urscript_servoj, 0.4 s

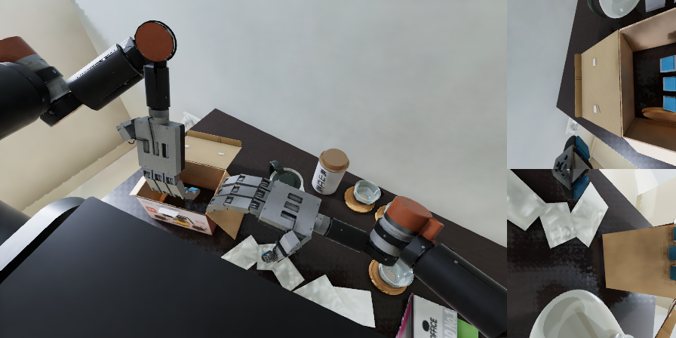R joints -42 106 18 -40 -20 -42 60, 349 123 91, -8 23 -97, -53 -84 -15, 142, tips -101 -34 149, -169 -207 122, -136 -220 123, -108 -241 119. L joints -156 -61 -40 82 -88 -128 -58, 455 422 187, 84 11 -53, -38 -57 -73, 139, tips -105 38 147, -154 200 130, -125 218 129, -92 230 129. Torso joints 505. Base. Head 24 52. Camera 124 25 682, 56 26 -79, 41 -91 0
servoj([-0.7326, 1.8533, 0.3223, -0.6929, -0.3575, -0.7359, 1.0530]) # right
rq_move(0) # right
set_thumb([-0.101, -0.034, 0.149]) # right
set_index([-0.169, -0.207, 0.122]) # right
set_middle([-0.136, -0.220, 0.123]) # right
set_ring([-0.108, -0.241, 0.119]) # right
servoj([-2.7266, -1.0591, -0.7016, 1.4282, -1.5426, -2.2357, -1.0153]) # left
rq_move(10) # left
set_thumb([-0.105, 0.038, 0.147]) # left
set_index([-0.154, 0.200, 0.130]) # left
set_middle([-0.125, 0.218, 0.129]) # left
set_ring([-0.092, 0.230, 0.129]) # left
set_torso([0.505])
set_base([0.000, 0.000, 0.0000])
set_head([0.4177, 0.9059])

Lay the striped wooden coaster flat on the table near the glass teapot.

set_index([-0.168, -0.206, 0.122]) # right
servoj([-2.7316, -1.0165, -0.7108, 1.4548, -1.5639, -2.2435, -1.0264]) # left
rq_move(5) # left
set_thumb([-0.105, 0.038, 0.146]) # left
set_middle([-0.124, 0.217, 0.129]) # left
set_base([0.000, 0.000, 0.0003])
set_head([0.4157, 0.9067])
